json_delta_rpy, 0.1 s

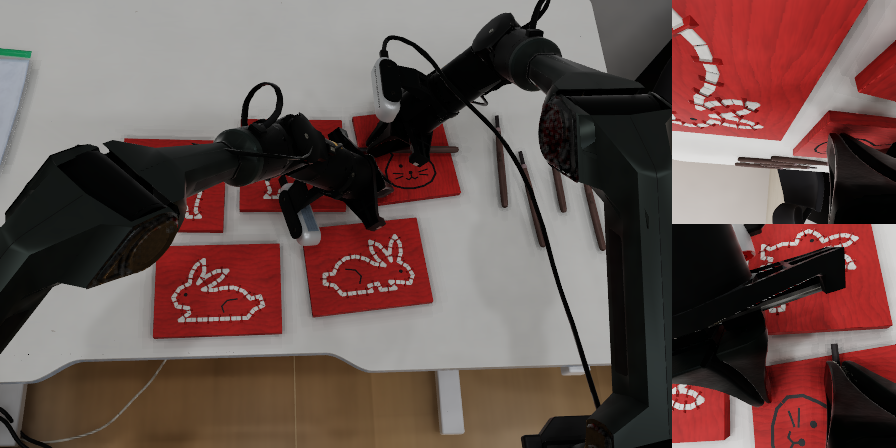R 445 -154 29, -15 58 -80, 98 0 -19, 7. L 378 -159 26, 14 -63 -76, 95 30 -7, 0. Camera 0 -5 851, 37 -10 -92, -4 -100 9

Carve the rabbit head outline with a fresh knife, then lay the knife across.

{"right": {"position": {"x": 0.4, "y": 0.1, "z": 0.0}, "grip": 0.00}}
